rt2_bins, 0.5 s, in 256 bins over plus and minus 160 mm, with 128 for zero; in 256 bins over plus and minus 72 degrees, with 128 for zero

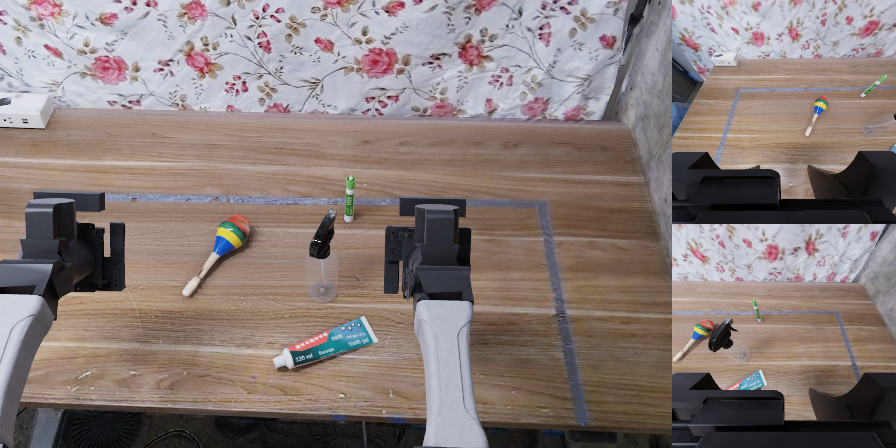R 338 -253 219, 74 -1 -67, -1 -100 1, 74. L 331 253 224, 74 1 -67, 0 -100 -2, 73. Camera -330 -138 1166, 63 2 -77, 3 -100 0

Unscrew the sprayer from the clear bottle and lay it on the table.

0 128 128 128 128 128 128 1 144 82 114 122 104 119 3
